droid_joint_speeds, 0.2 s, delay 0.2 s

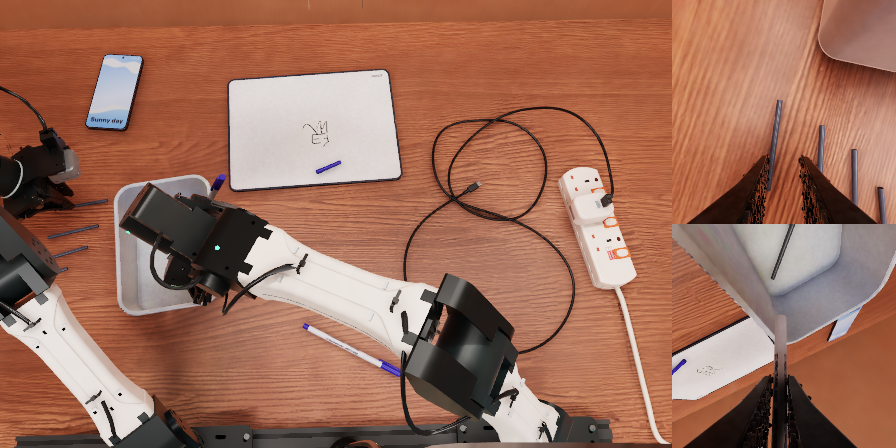R joints 64 125 109 -43 25 -108, 315 201 157, 60 24 -76, 15 90 40, 8. L joints 36 146 130 -88 23 113, 388 451 47, 5 -46 -89, -96 -26 9, 19. Camera 7 24 905, 35 -1 -93, -3 -100 0

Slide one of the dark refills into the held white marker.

[0.00, 0.01, 0.02, -0.04, -0.01, 0.00, 1.00, 0.04, 0.08, 0.10, -0.02, -0.03, 0.03, 0.80]
